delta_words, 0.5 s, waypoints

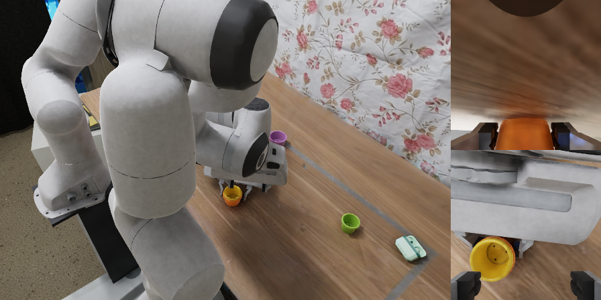R 60 756 621, 0 100 0, 99 0 -15, 78. L 22 822 643, -22 57 -79, 96 0 -27, 46. Camera 837, 0 70 71, 100 0 0

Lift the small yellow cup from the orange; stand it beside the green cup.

R left 38 down 13 away 10 cw 7 close 1 L right 0 close 4
